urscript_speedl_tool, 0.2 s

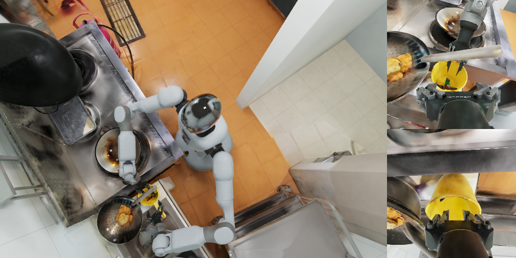R -324 1498 -179, 31 79 -53, 85 2 52, 35. L -268 1400 -245, -35 76 54, 69 -19 70, 101. Camera 1754, 0 98 19, 100 0 0

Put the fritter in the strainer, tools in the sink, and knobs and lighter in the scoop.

speedl(in_tool([0.002, 0.070, -0.230, -0.06, -0.10, -0.06]), a=5) # right
rq_move(67) # right
speedl(in_tool([0.000, 0.000, 0.000, 0.00, 0.00, 0.00]), a=5) # left
rq_move(1) # left
